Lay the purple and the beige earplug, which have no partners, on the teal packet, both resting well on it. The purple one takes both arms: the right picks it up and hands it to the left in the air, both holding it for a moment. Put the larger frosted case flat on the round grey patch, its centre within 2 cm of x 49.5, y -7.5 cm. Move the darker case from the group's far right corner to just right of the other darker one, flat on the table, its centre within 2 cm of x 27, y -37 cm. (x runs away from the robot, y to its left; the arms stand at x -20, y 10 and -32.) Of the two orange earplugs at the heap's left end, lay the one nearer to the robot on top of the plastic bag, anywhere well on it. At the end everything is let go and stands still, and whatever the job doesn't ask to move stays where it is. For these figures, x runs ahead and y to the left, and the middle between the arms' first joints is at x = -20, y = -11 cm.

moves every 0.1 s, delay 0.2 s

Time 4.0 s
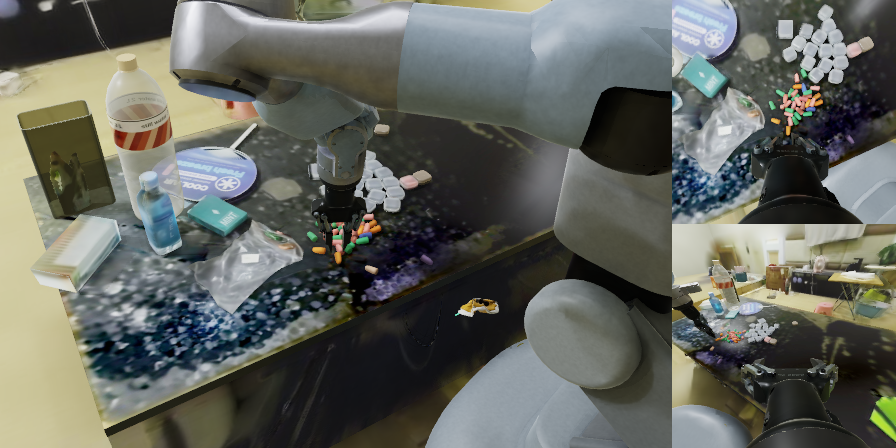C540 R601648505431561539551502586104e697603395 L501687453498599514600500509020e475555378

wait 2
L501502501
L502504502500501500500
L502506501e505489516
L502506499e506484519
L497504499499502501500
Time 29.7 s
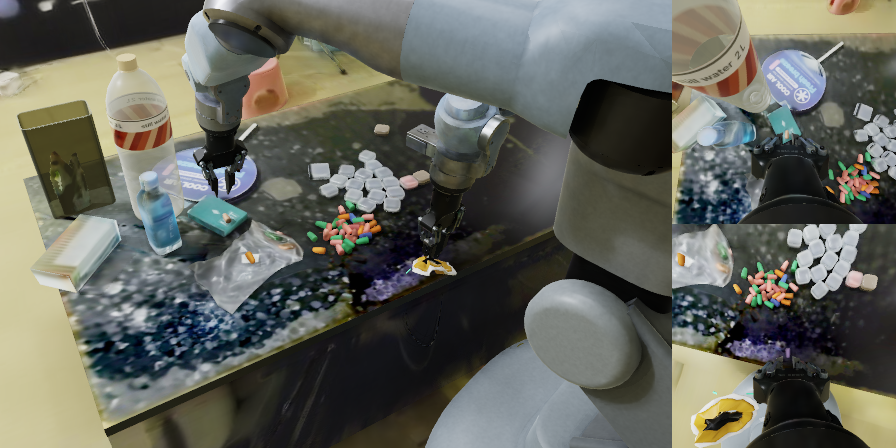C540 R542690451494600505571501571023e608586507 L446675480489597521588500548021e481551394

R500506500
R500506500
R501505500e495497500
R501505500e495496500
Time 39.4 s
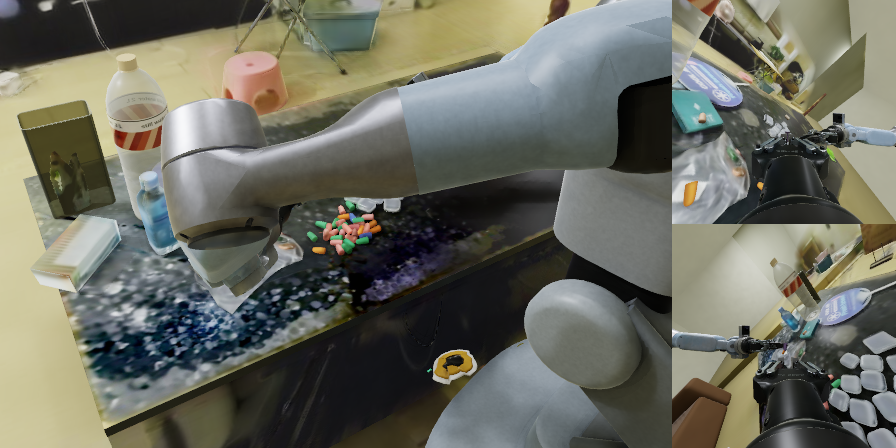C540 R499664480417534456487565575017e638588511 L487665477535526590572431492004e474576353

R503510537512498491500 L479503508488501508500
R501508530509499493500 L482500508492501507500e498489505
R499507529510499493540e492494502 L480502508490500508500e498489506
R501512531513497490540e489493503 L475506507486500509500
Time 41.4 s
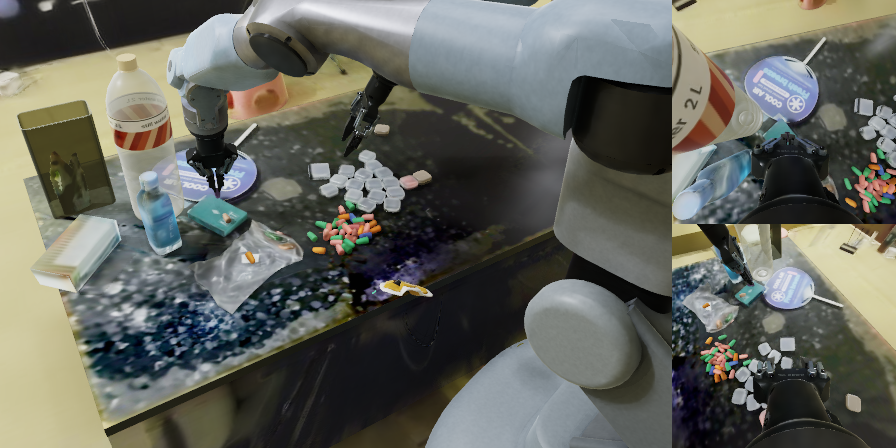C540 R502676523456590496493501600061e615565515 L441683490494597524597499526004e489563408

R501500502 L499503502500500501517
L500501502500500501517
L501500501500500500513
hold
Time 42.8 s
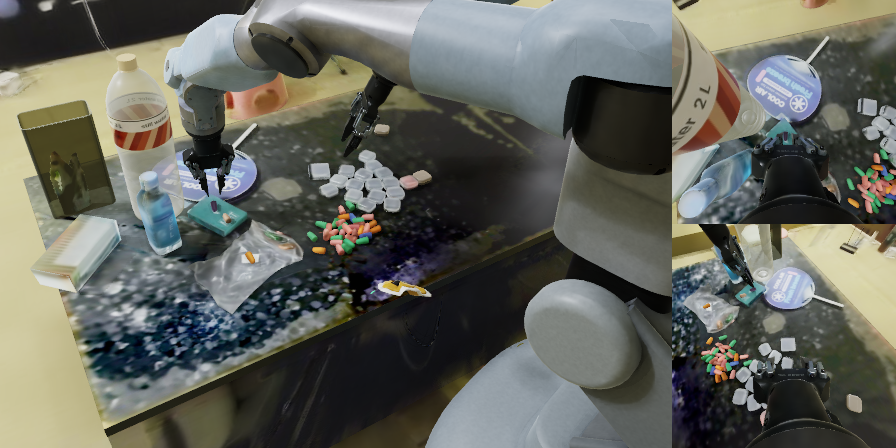C540 R502676523456590496493501600061e610557514 L440682490494597523596500527021e490562408

Re493491498 L498491498
Re492489498 L498492499
L498493499
L498493499
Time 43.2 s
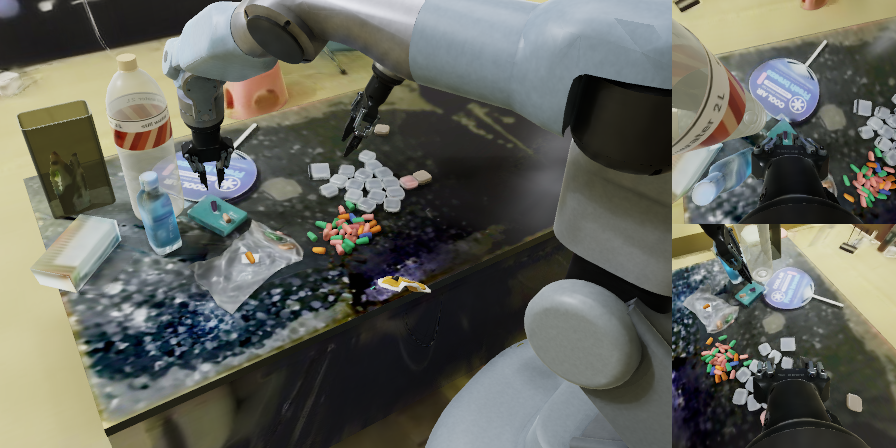C540 R502676523456590496493501600061e609556514 L440678489494597523596500527021e489558408

L499493500
L498495499
Re494493498 L498498499
Re494493498
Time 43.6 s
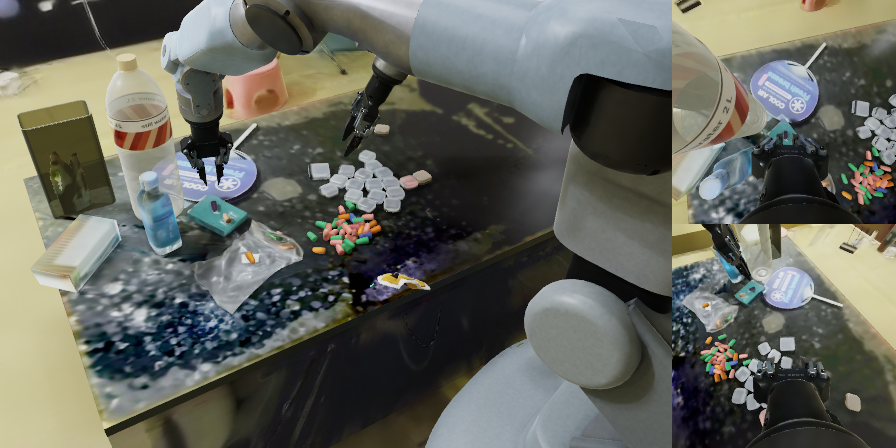C540 R503676523456590496493501600061e608554514 L440675489494597523596500527021e489556408

hold
hold
hold
hold
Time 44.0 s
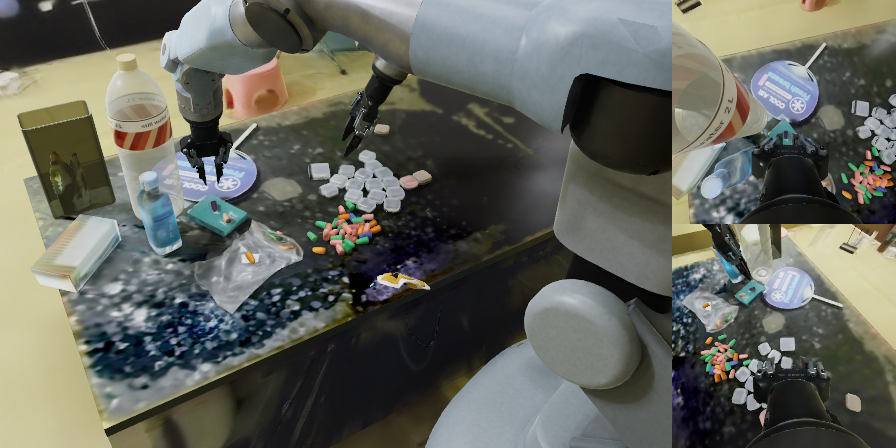C540 R503676523456590496493501600061e606553513 L440675489494597523596500527021e488555407

R494507501 L506492491
R488513502 L512485482
R487516503 L517480477
R487513504 L520480477
R488511504 L519482478
R488510503 L516482480
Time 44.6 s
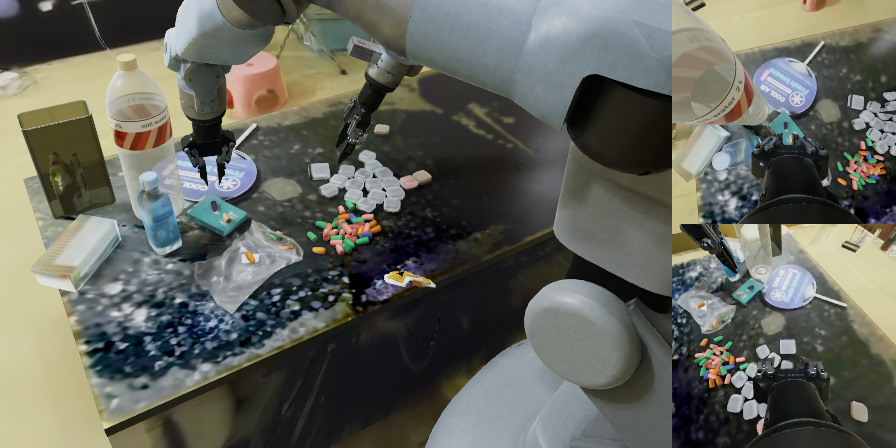C540 R499681523456590496492501600061e602557512 L443670481493597523596501527021e485544400

R490509504 L513484482e502470489
R491508503e487505494 L510485483e505471492
R495504502e491501496 L506487482
R500502503 L506488484
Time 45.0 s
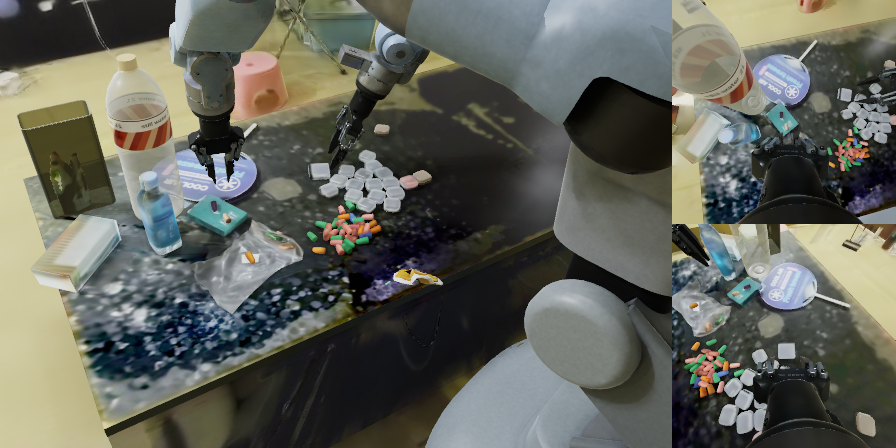C540 R494685524456590496493501600061e597560510 L448663474494597523596500527021e483533393

R500499503 L505490486
R499499502 L505491489e507481499
L503494493e509484505
L501495493
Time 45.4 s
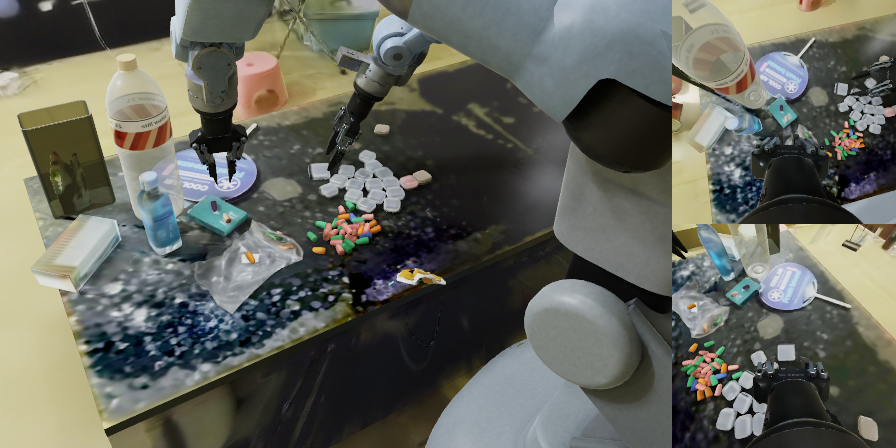C540 R494686524456590496493501600061e595561509 L450659468494597523596500527021e484526389

L502496493
L503495494
L502496496e506491504
L501497497e507490506
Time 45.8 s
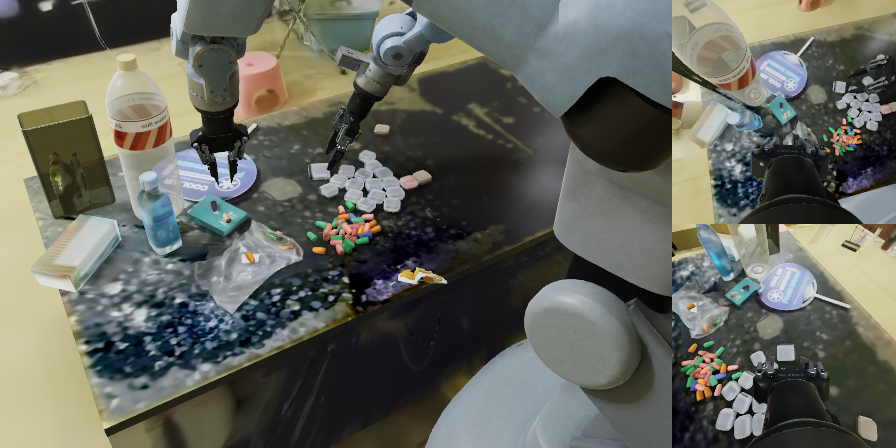C540 R494685524456590496493501600061e595561509 L451657465494597523596500527021e486521390

L501497495
L501496495
Re496496499 L502496497
Re496496499 L501498498
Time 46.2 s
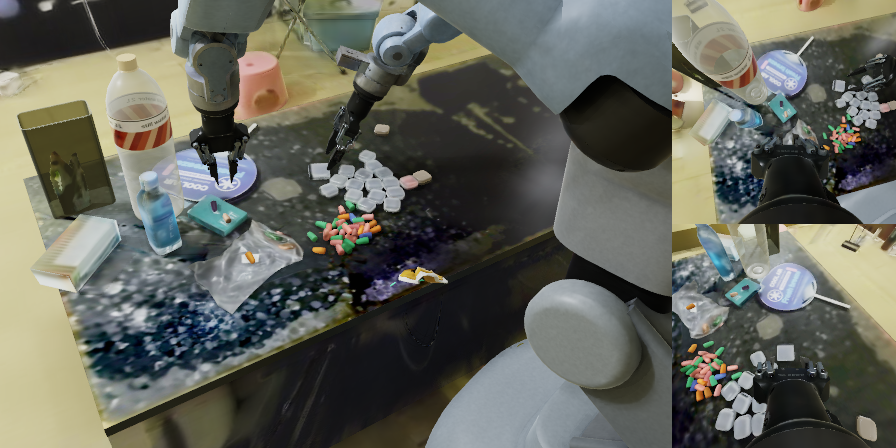C540 R494685525456590496493501600061e595560509 L452656463494597523596500527021e487518390

Le503497503
Le503497503
hold
hold
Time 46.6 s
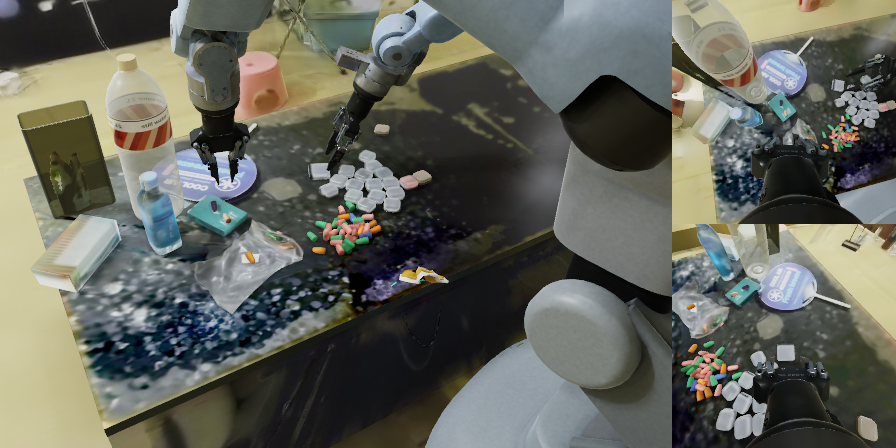C540 R494685524456590496493501600061e594560508 L452656462494597523596500527021e488517390

hold
R495505498501499500500
R489510495501498500500
R489513494
R493512499
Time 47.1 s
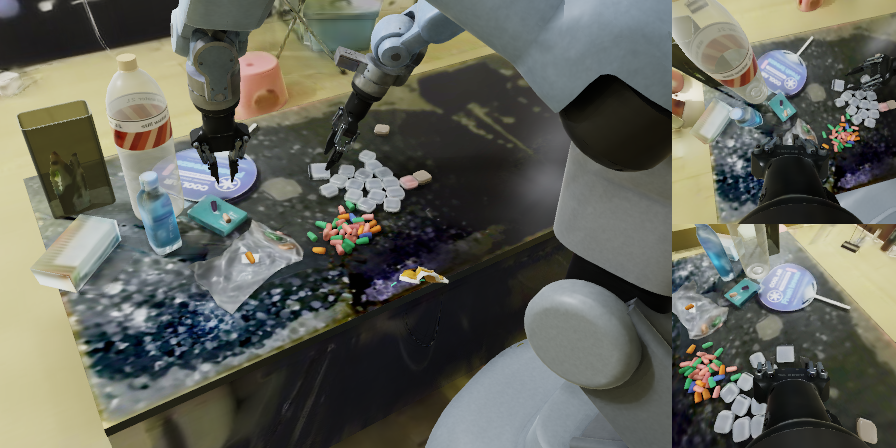C540 R492686524456590496492500600061e593561507 L452655462494597523596500527021e488517390

R495510502
R496510501
R498507500500500500479
R500503500500500500479
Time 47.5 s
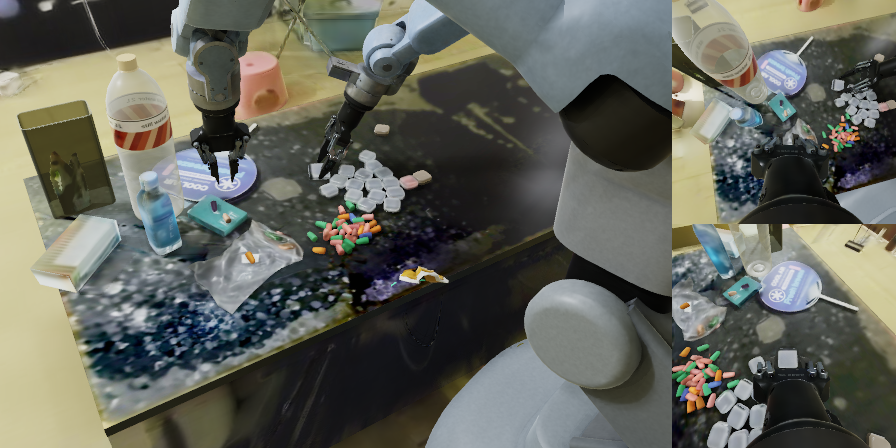C540 R489690523456590496491500600061e589565505 L452655463494597523596500527021e488517390

R500501500500500500485
R500501500500500500495
R500501500500500500495
R500501499500500500495
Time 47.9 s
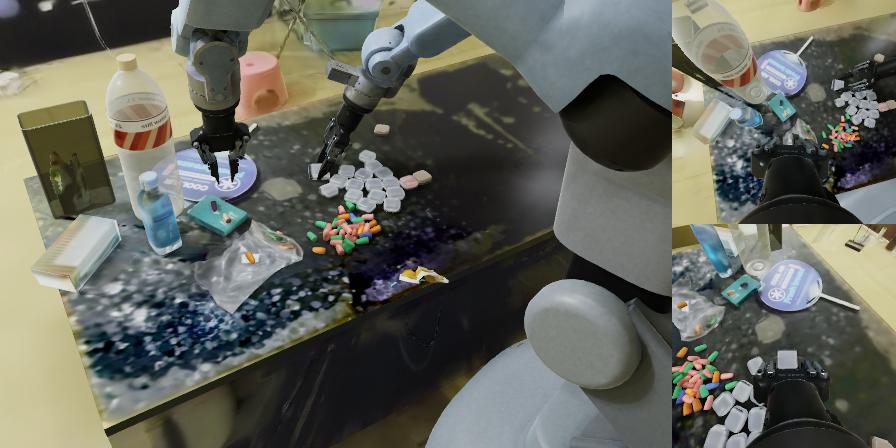C540 R488692523456590496491500600046e589565505 L452655463494597523596500527021e488517390

R500494499500499500505
R500488499
R500474500
R501465500e515479510
R499475498e511488507
R498491496
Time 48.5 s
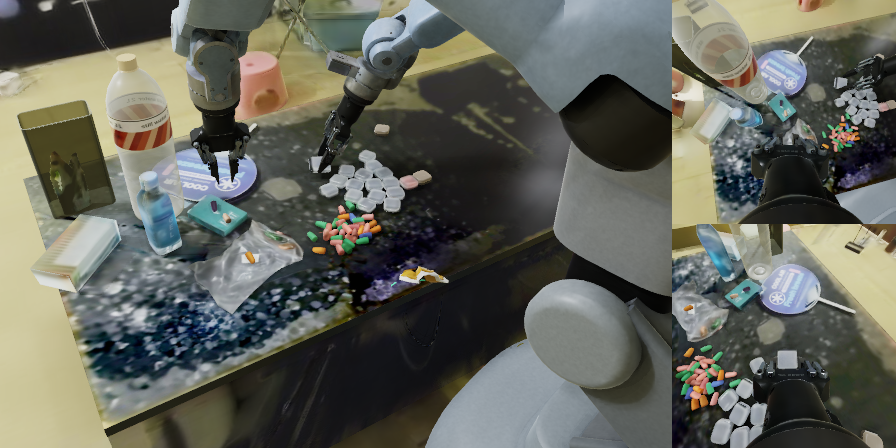C540 R489685524456590496491500600046e590562506 L452655463494597523596500527021e488517390

R501502496
hold
hold
hold
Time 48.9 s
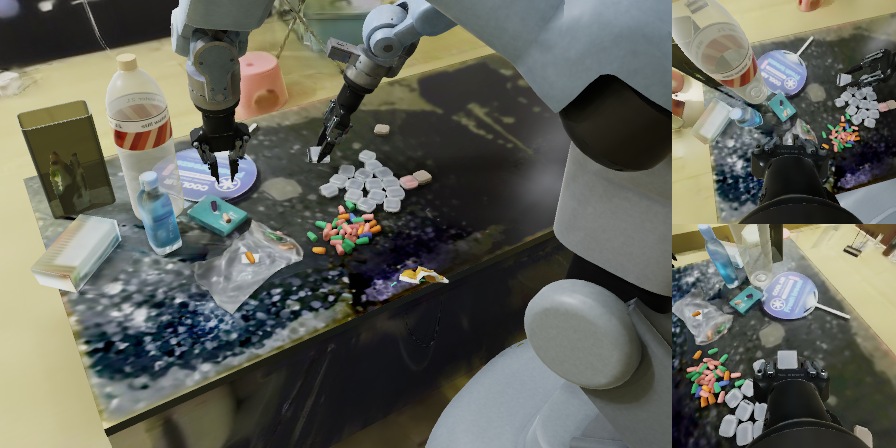C540 R488681523456590496491500600046e592559507 L452655463494597523596500527021e488517390

hold
R489501494500502499500
R479502488
R469501481500503501500
R470503484500504501500
R472503484499503500500
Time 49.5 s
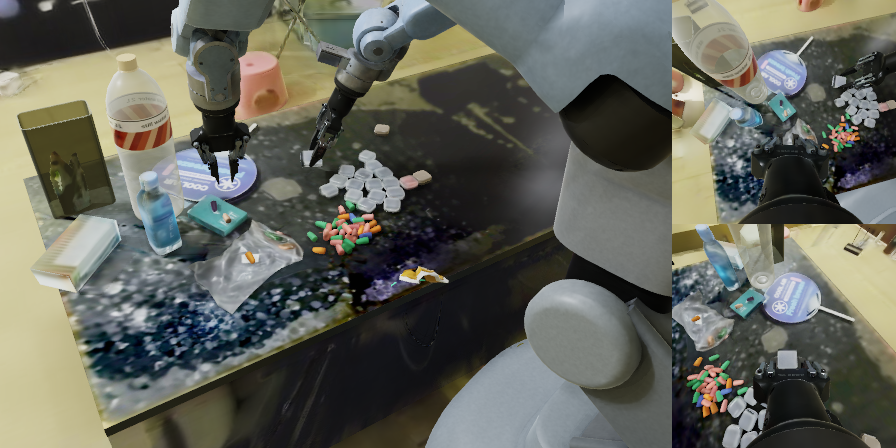C540 R483681520457590497493500600046e588561505 L452655463494597523596500527021e488517390

R472507485500504500500
R470511487501504500500
R476512486500503500500
R488514495
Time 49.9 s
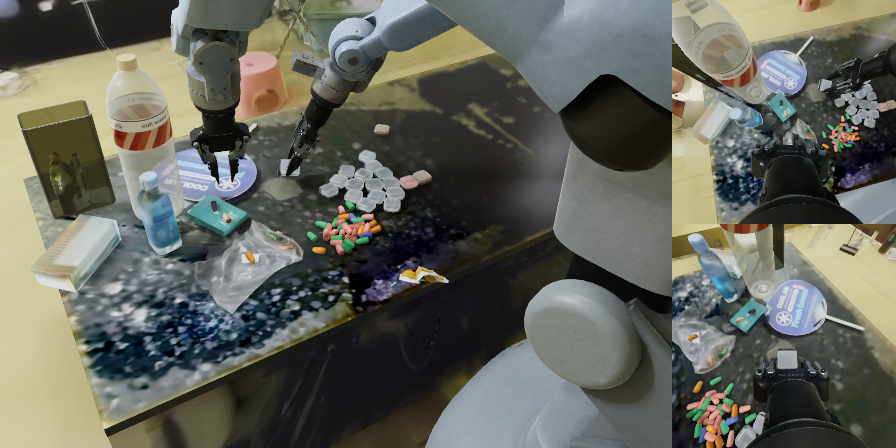C540 R471684513456590499498500600046e580566498 L452655463494597523596500527021e488517390

R497519503
R500516502
R501510501
R500503503500500500514e502507500
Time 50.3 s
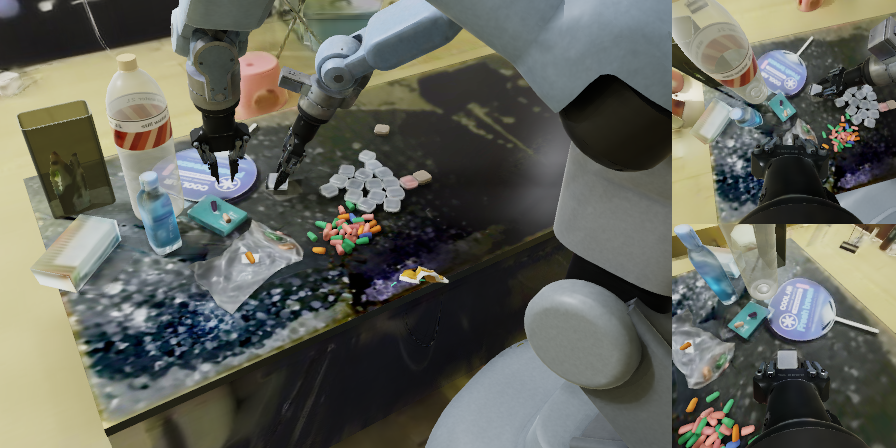C540 R467690510456590500500500600046e575573492 L452655463494597523596500527021e488517390

R500502502500500500513e502506500
R499500500499501500509
hold
hold
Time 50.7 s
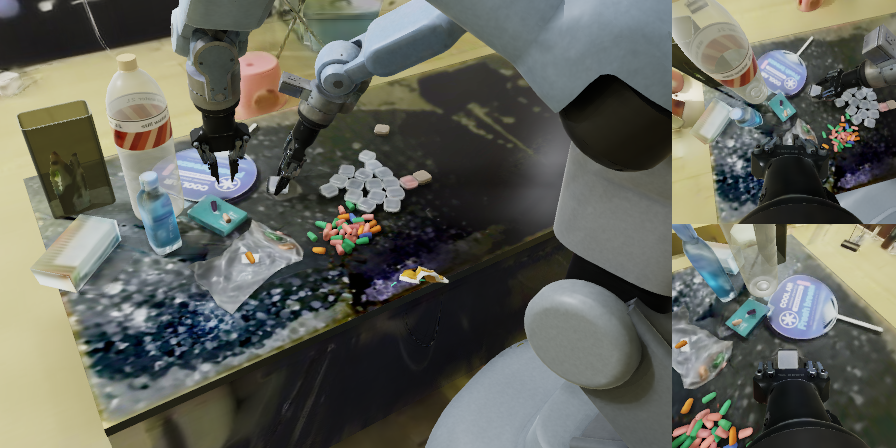C540 R467692510456590500500500600057e575576492 L452655463494597523596500527021e488517390

hold
hold
R500494499
R500487499
R500471501
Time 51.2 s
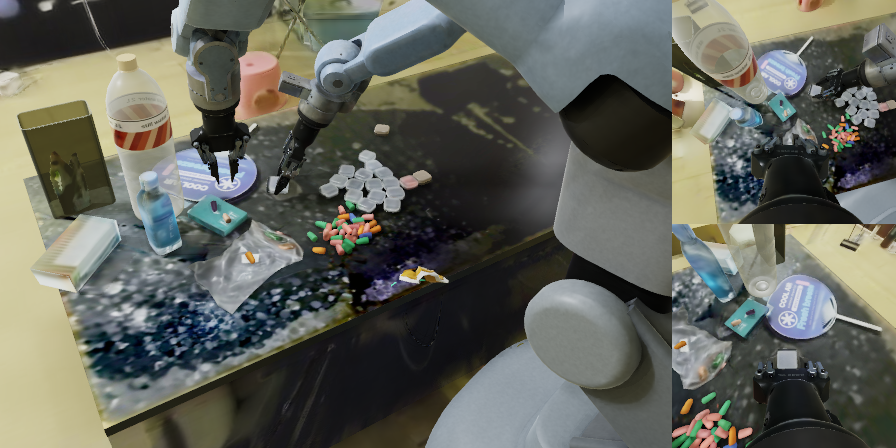C540 R467692510457590500500501600058e575575492 L452655463494597523596500527021e488517390

R500459500
R498470499
R498490497
R502502497
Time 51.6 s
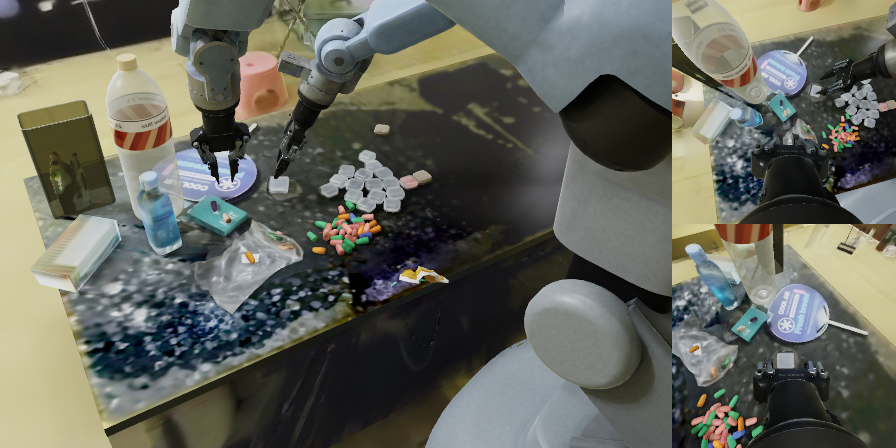C540 R467680511456590500501500600058e577568496 L452655463494597523596500527021e488517390

hold
hold
hold
hold
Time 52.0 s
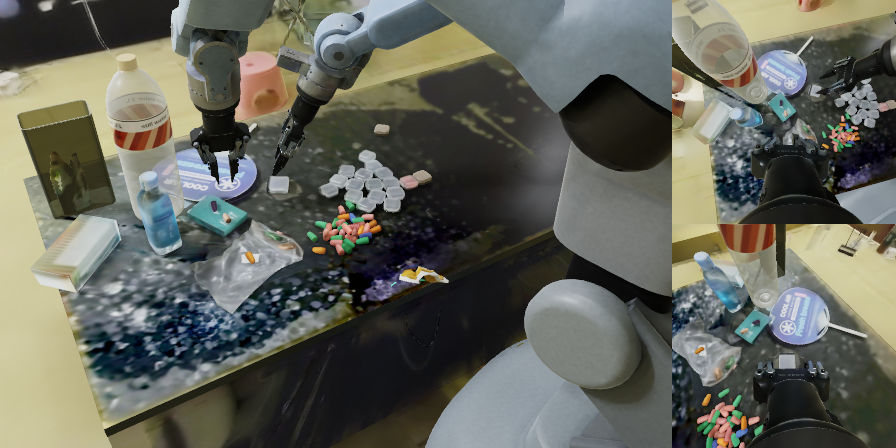C540 R467679510456590499500501600058e578566497 L452655463494597523596500527021e488517390

R511500510
R521500519500501500500
R527499527501502500500
R527499524501502499500
R527499522500502499500
R517499515
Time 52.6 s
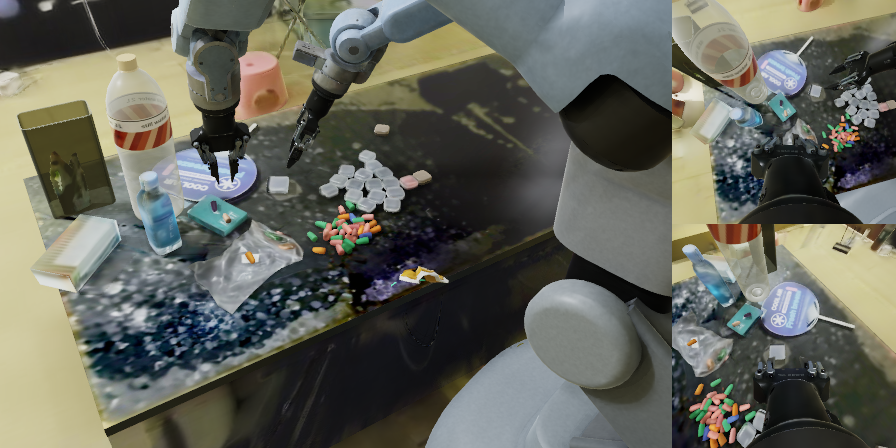C540 R475679518457590501503501600058e584564502 L452655463494597523596500527021e488517390

R518499516
R522499518500501500500
R529499527501503499500
R518499517
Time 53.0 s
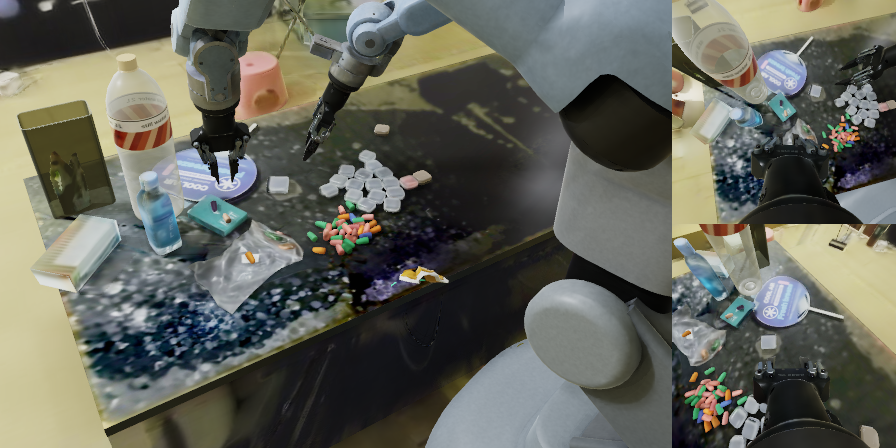C540 R484679525457590501504501600058e590562506 L452655463494597523596500527021e488517390

R517499515500501500494
R522499519500501500494e512490506
R529499527500502499500e514488507
R519499518
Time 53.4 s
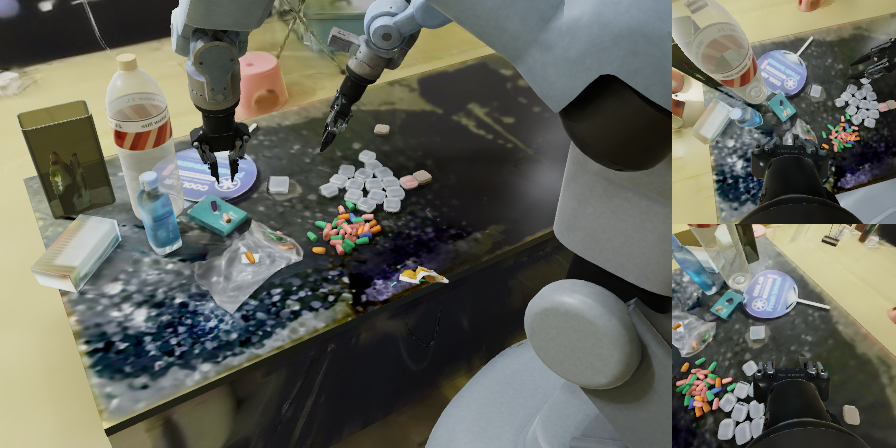C540 R492679533458591502507501600055e597560509 L452655463494597523596500527021e488517390

R519499518500502500500
R522499521500502500500
R527499526501503499500
R525498524
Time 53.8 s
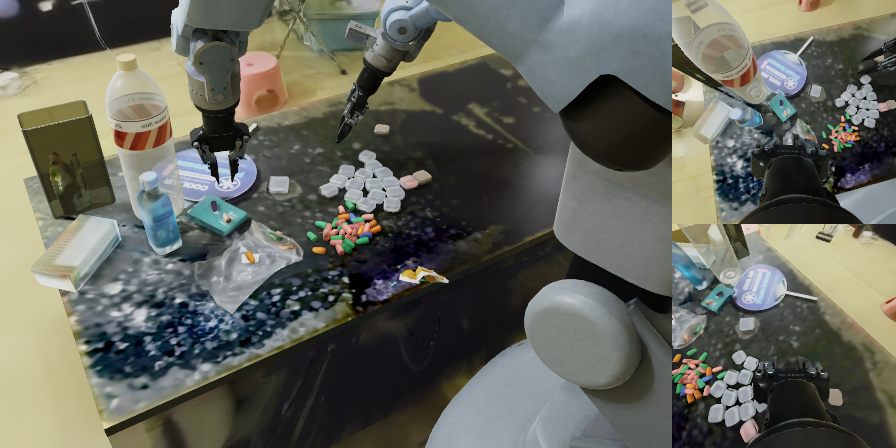C540 R502679541459591503510501599052e602557511 L452655463494597523596500527021e488517390

R525498523500502500500
R520499519
R519500519501503499500
R521499521501503499500e506494502
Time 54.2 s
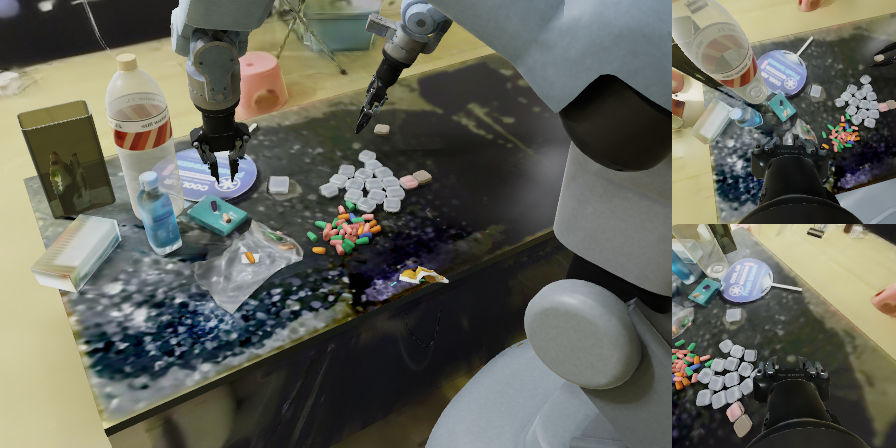C540 R512678551460591504513501599052e608556514 L452655463494597523596500527021e488517390

R524502522500504499500e506495502
R522503522500504499500
R518504518500503499500
R516506516501503499500
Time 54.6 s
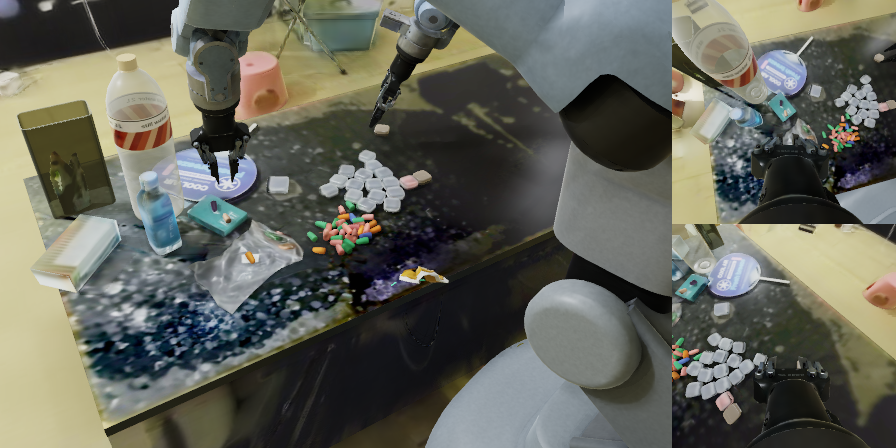C540 R520679558461592506518501598052e611555515 L452655463494597523596500527021e488517390

R510505510
R508505508500502499500
R508505509500503499500
R507505507
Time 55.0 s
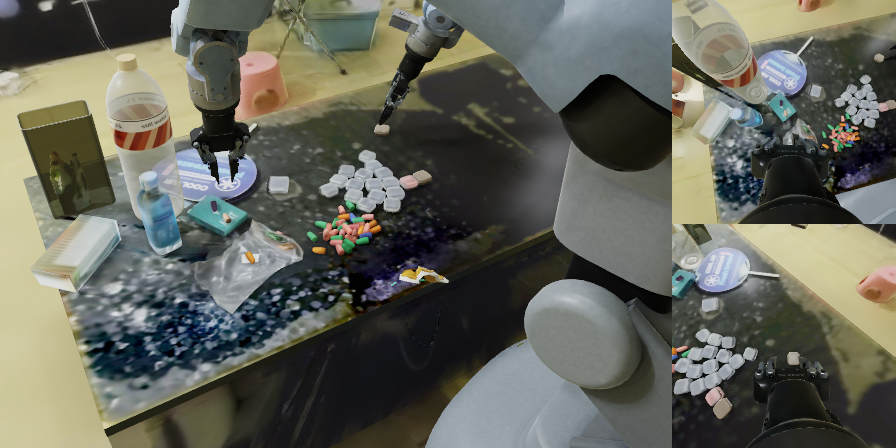C540 R526681564463592508522500598052e613556515 L452655463494597523596500527021e488517390

R506505505
R506505506500502500500
R506505506e495499499
R504504504e493497499
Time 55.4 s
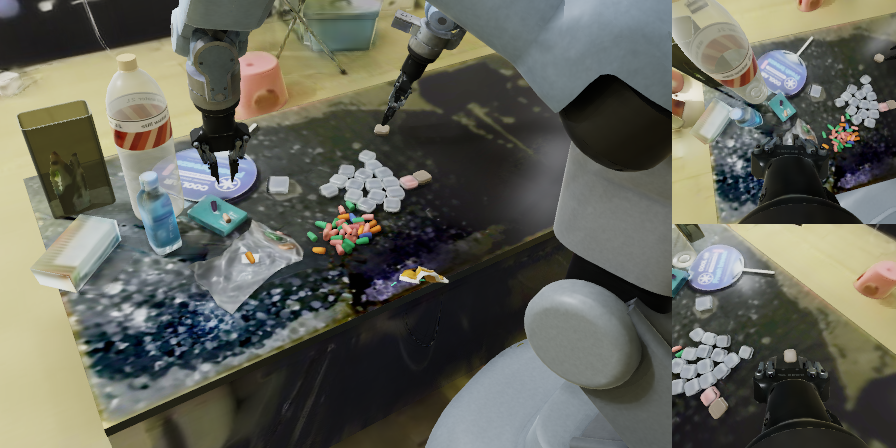C540 R528682566463593509524500597052e613557515 L452655463494597523596500527021e488517390

R503503505
R503502505
R503504504
R503504503
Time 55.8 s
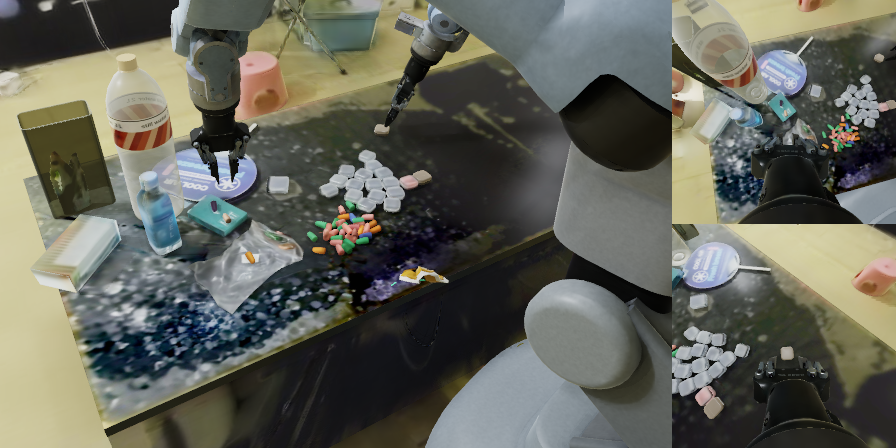C540 R529684567464593509526500597052e611557515 L452655463494597523596500527021e488517390

R503502503
R501501502
hold
hold
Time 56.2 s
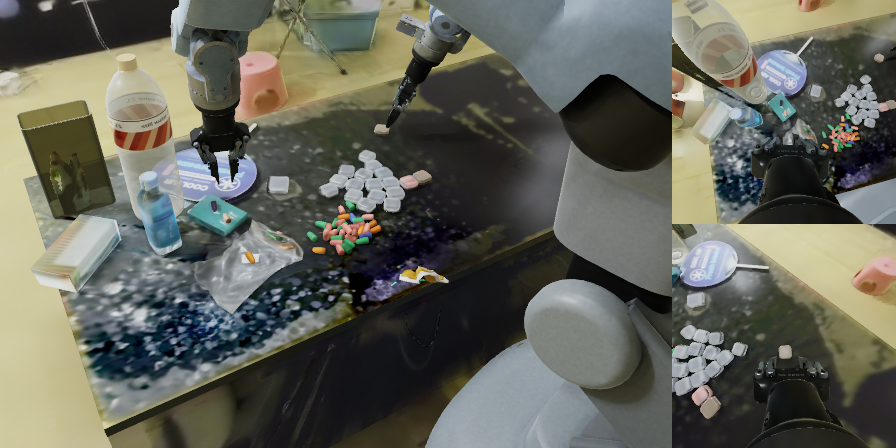C540 R530685568464593509526500597052e611558514 L452655463494597523596500527021e488517390

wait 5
R495503499500497500500
R491506498500495500500
R491508500500495500500
R493508502500496500500
R496508503
R496508503
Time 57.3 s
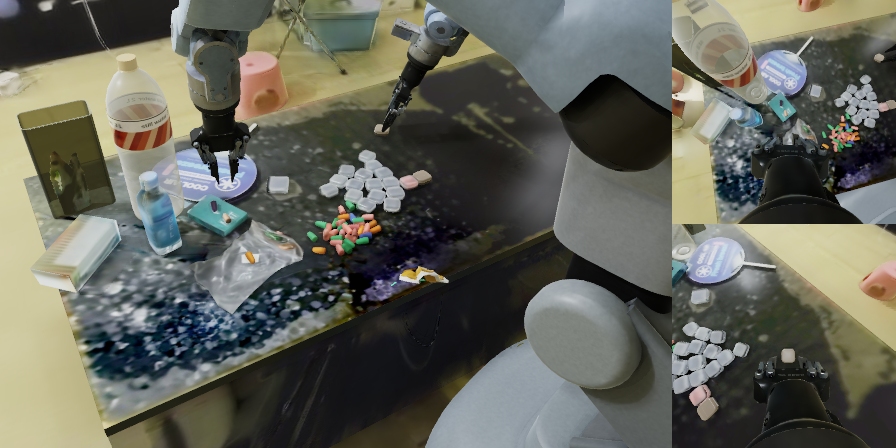C540 R527688567463593506519501598052e608561513 L452655463494597523596500527021e488517390

R497508502
R496507501
R497504501500500500477
R498501500500500500477
